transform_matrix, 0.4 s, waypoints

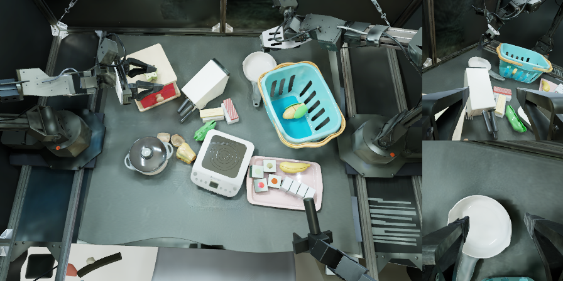R 299 -163 104, 42 24 -88, 26 -96 -14, 63. L 115 176 206, 31 -91 -29, -89 -38 26, 63. Camera -314 6 909, 34 2 -94, 3 -100 -1
right matrix: 0.870 0.264 0.417 0.299 0.174 -0.955 0.240 -0.163 0.461 -0.136 -0.877 0.104; gripper: 0.063
left matrix: 0.342 -0.888 0.308 0.115 -0.176 -0.383 -0.907 0.176 0.923 0.256 -0.287 0.206; gripper: 0.063

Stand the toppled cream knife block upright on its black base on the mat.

left matrix: 0.401 -0.866 0.299 0.111 -0.263 -0.422 -0.868 0.171 0.877 0.269 -0.397 0.186
